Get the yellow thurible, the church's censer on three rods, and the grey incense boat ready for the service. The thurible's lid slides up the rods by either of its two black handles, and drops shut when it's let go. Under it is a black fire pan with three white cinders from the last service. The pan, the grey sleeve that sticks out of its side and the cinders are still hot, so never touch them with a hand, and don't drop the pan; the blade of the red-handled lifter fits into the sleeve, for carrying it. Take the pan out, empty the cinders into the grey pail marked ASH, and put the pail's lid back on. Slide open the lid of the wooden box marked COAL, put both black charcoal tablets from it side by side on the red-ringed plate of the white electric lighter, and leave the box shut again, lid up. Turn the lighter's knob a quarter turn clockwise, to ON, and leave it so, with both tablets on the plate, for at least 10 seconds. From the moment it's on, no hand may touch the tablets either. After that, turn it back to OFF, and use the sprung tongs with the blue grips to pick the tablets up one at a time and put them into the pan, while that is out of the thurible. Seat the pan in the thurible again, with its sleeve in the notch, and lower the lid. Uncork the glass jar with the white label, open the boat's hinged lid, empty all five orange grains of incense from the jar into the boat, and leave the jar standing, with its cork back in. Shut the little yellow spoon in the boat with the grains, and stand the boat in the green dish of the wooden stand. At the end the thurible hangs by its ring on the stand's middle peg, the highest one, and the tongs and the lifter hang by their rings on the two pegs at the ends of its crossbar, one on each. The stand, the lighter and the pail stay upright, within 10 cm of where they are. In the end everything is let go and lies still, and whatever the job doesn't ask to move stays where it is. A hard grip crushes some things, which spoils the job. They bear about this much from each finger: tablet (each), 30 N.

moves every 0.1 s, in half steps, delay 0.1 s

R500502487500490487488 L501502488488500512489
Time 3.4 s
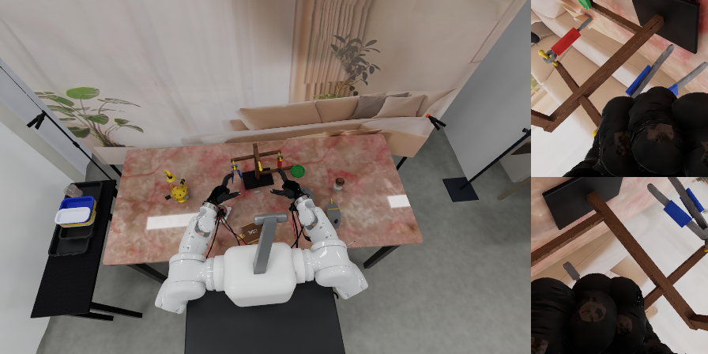C560 R515811421405520522478501403096e584789302 L465809414595513530468515594095e412790289

R500504473501480475488 L501506475478502524489
R499504465501476469486 L507504463475504527485
R495506462502476468490 L509508458475504527489
R491508458503476470486 L512510455476506529486
R487512453501476471490 L512512452476508529490
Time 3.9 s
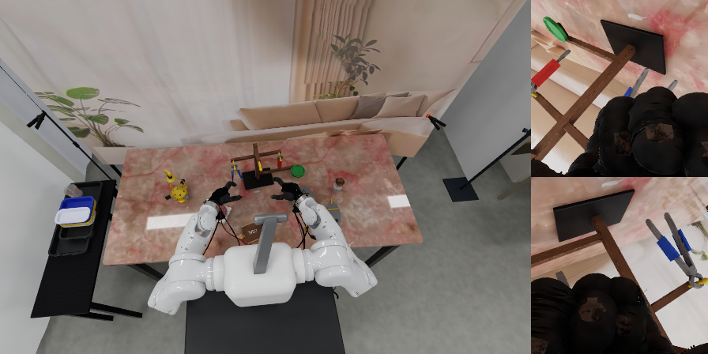C560 R514813414409541506495504400070e591785304 L465812407589538524465526590069e407787288

R480516450501474471486 L513516447478510528485
R475518448503474470490 L514520445478510528490
R471520445504474471485 L514528440479510530485
R469522444503476474490 L515530439482512528489
R480516463503484483500 L513520458488510517500
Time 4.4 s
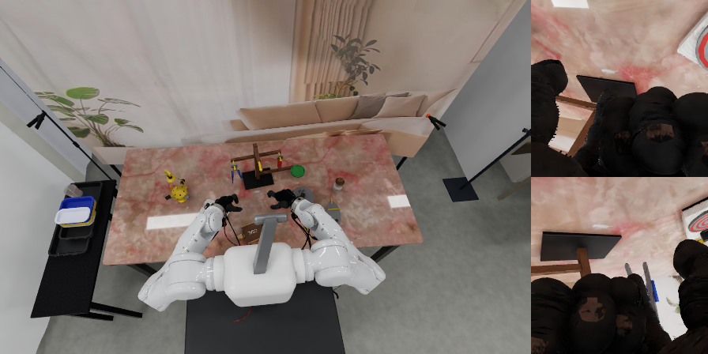C560 R508818400424564488519504402042e597781306 L467819393576564507463535586041e400782292

R479518466501486484500 L510524460490510516500
R478528459503482479500 L505534451491510522500
R476524458503482483500 L509534449490510520500
R477526462504484485500 L508536452492510520500
R477532462505482482500 L503544450495512522500
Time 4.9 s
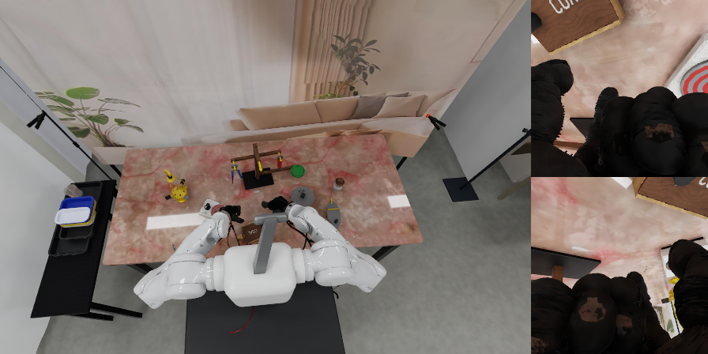C560 R503825391438576480533503406040e598780308 L468826381564577495463536586038e396780294

R476534458503482483500 L504548447494512520500
R483520475502490490500 L503530465494508512500e506506490
R490520483501492493500 L500526476498506510500e510508484
R492522488503492492500 L496530478501504511500
R493524486503492492500 L496534473498506510500
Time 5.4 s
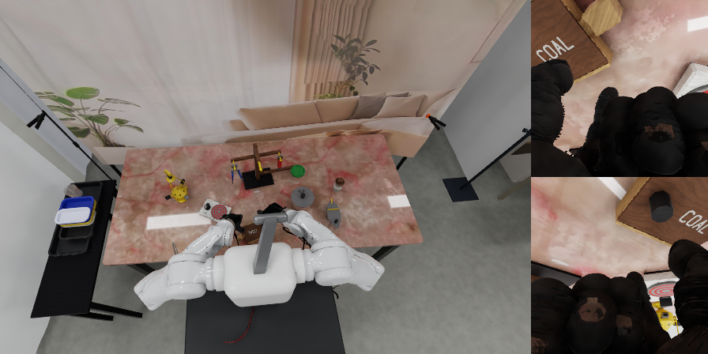C560 R499831384449583476544501410040e597780309 L468835373552585489465532588038e396780293

R494520487504494494500 L498528477499504507500
R496516491503494496500 L496522482499504507500
R495514494501496497500 L497520484499504507500
R497512495500496496500 L497516488501502506500e508506485
R497510495501496497500 L497516488500502504500e509506482
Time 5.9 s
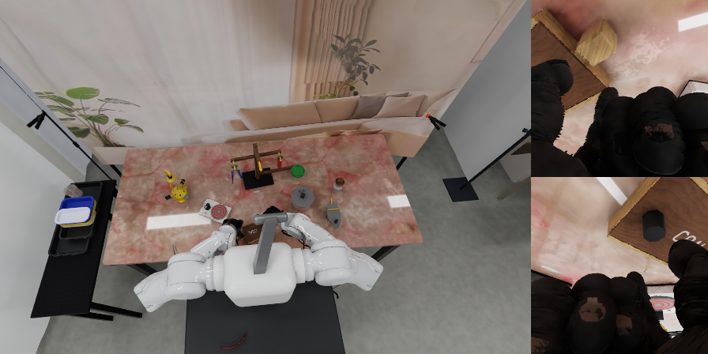C560 R498836381455586476548501412040e597781310 L468840369545588488466529589038e397780291

R496510495503496496500 L498516487
R497512495 L496514491500502504500
R496506495 L497510495
L501506493
L500502496
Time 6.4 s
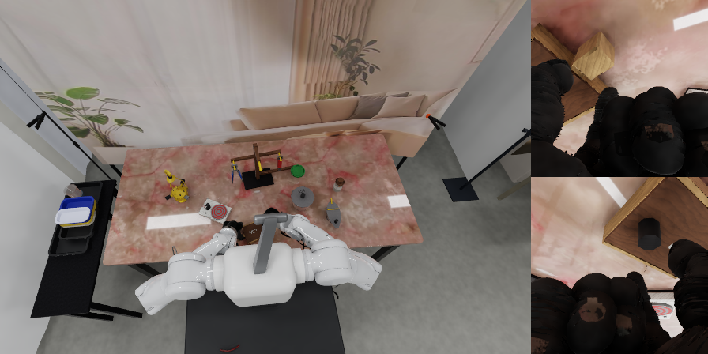C560 R498838380457587476550501413040e596781310 L467842367543590488467528590038e398781289

L499502498
hold
R497516499499498498500 L499516498
R496532497 L496532497
R497538499 L497542495
R497538499 L500542496
R500522500500500500467 L501526497498500501469
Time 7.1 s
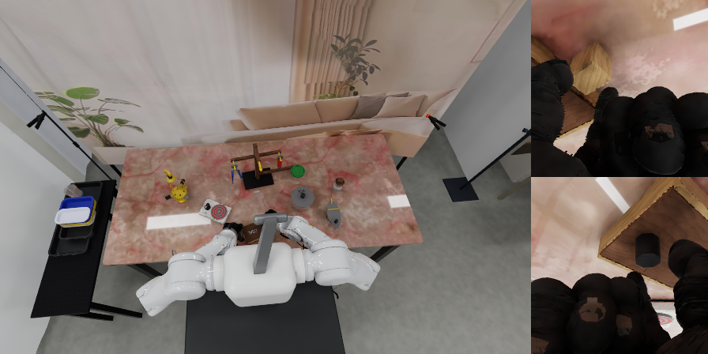C560 R497844380458587475551500414040e595782310 L467848367543590488467528590038e399781288

R500508500500500500467 L501510497498500501469
R498500501500500500492 L499502498498500501486
R498500501500500500492 L499502498498500501486
R500500500500500500492 L499502498500500500486
hold
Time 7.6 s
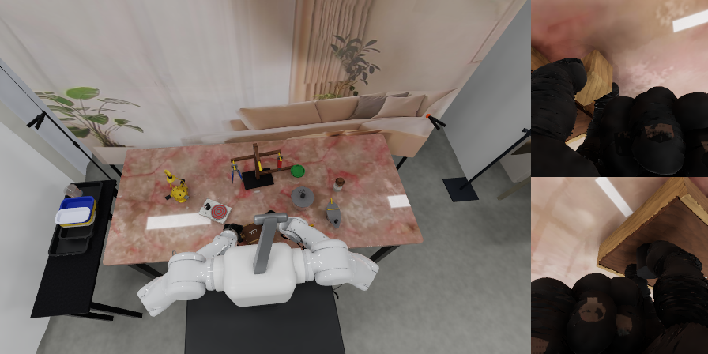C560 R497846380458587475550500414018e594783310 L467850367542590487466528590025e400782288

hold
R520500508
R539500517
R553500523
R556500524
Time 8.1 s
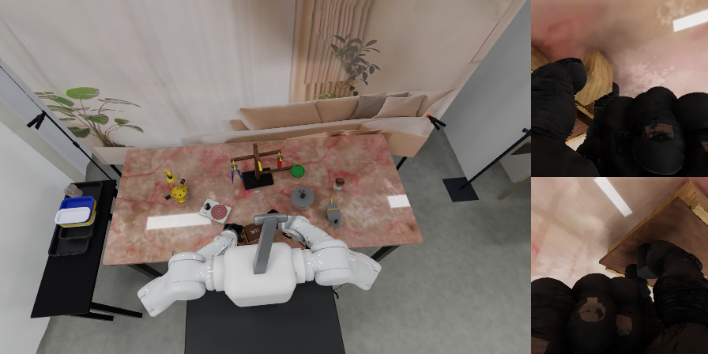C560 R501846381457587474551500414018e596781310 L467850367542590488467528590025e400782288

R556500524
R557500526
R535500519
R532500516
R534500515
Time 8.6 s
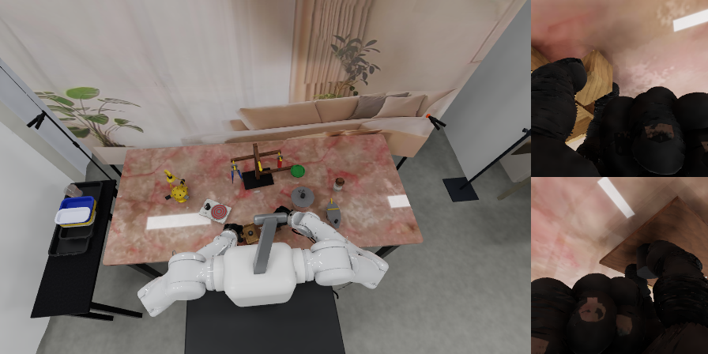C560 R511846386457587475551500414018e601777311 L467850367542590488467528590025e400782288

R537500518
R523500511
R520500510
R520500510
R523500511
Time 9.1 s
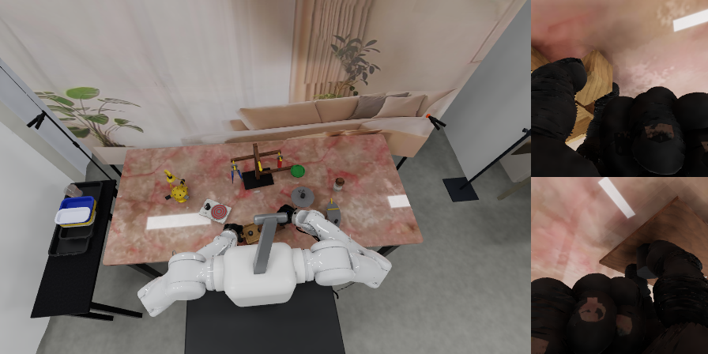C560 R517846388457587475551500414018e603775311 L467850367542590488467528590025e400782288

R520498510
R520498510
R519500511
R515500508
R512500506
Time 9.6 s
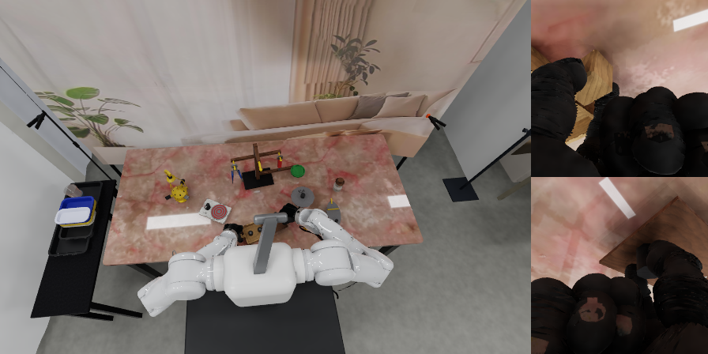C560 R520846389457587475551500414018e604774311 L467850367542590488467528590025e400782288

R509498505
R506498504
R504500505
R504500503
R504500503
R504500503
R504500503
hold
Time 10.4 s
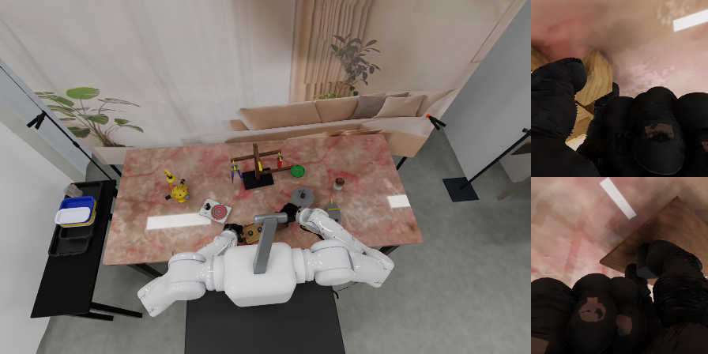C560 R521846390458587475551500414018e605774312 L467850367542590488467528590025e400782288

hold
hold
L500500500498500501515
L500500500500500500515
L500500500500500500511
L504496505
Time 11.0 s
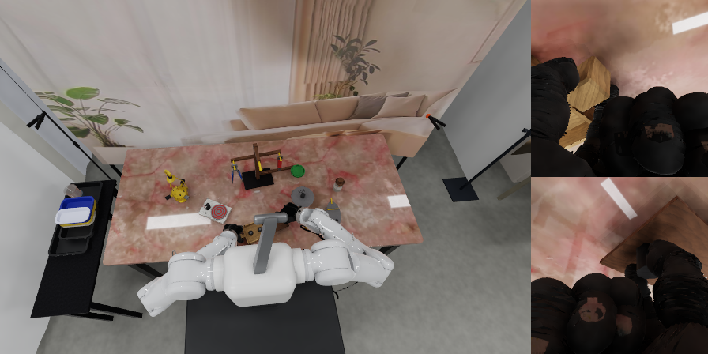C560 R522846390458587475550500414018e605774312 L466851366542590487466529590032e400782288

L504494505
L503494505
L502496504
L502470504502504499500
L502442504503508501500
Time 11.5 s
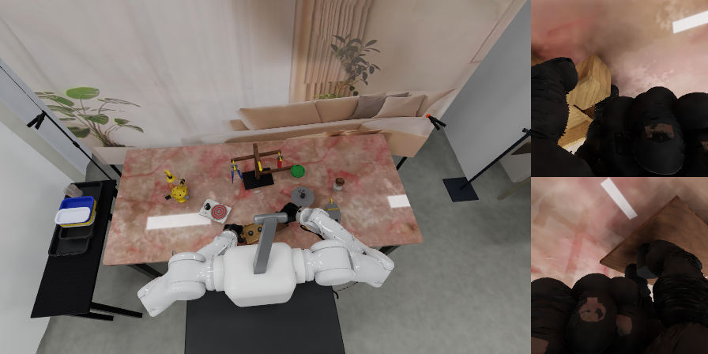C560 R522846390458587475550500414018e605774312 L467850366542590487467529590033e399782288

L508446507510520502500
L515462513514530502500
L523480511515534504500
L530486517515536504500
L536496516515534504500
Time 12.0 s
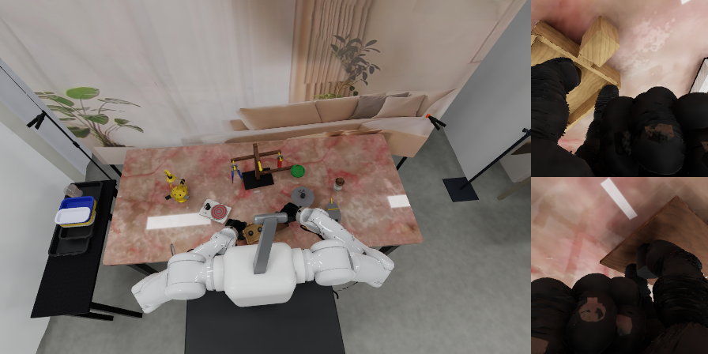C560 R522846390458587475550500414018e605774312 L471840368537592486488519597033e395779291

L531502518513530505500
L523506511508522503500
L517506512508518503500
L515508508508518503500
L514508507507518501500
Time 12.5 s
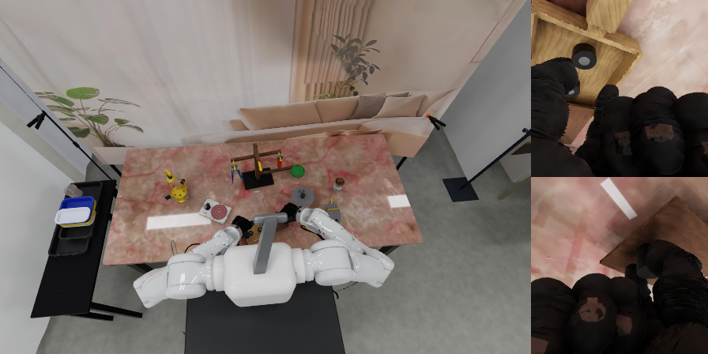C560 R522846390458587475550500414018e605774312 L478841372532594488510510599033e395779295

L512508507505516502500
L504506505504508503500
L504508503505512502500
L505512502507520501500
L499518503508524503500
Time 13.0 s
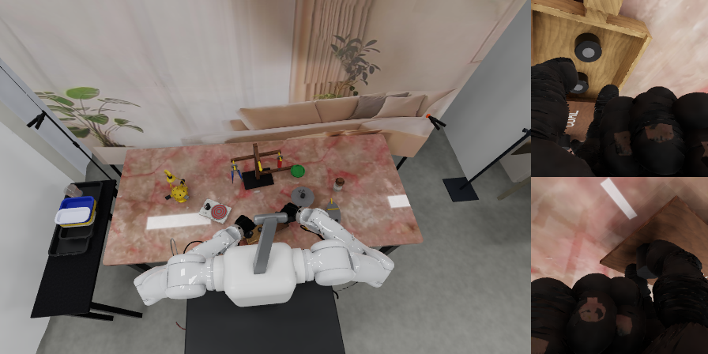C560 R522846390458587475550500414018e605774312 L481842373530595489523504597033e395779297

L497512504506514504500
L496506500
hold
hold
hold
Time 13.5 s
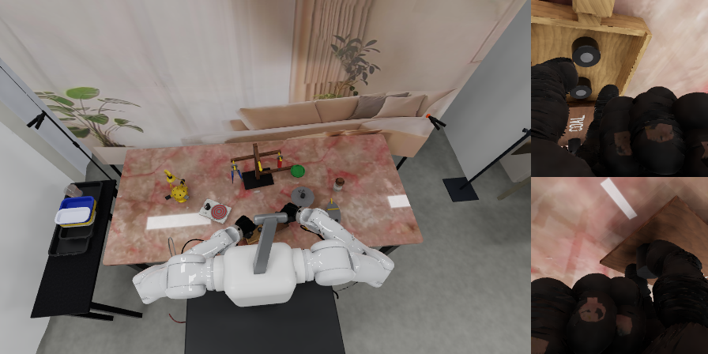C560 R522846390458587475550500414018e605774312 L481844373527596490531502595033e394778298

L499506498499502498500
L499512498499504498500
L497518499499506498500
L499516498
L497516499
L500516500
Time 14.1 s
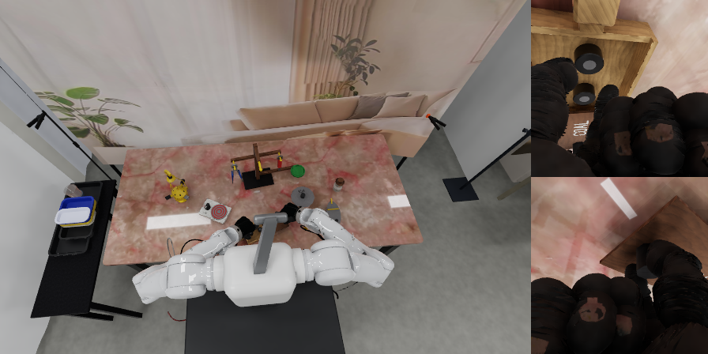C560 R521846390458587475550500414018e605774312 L481846373529595489534501594033e394778298

L500512500
L502512499
L502514499
L501512497
L501514497
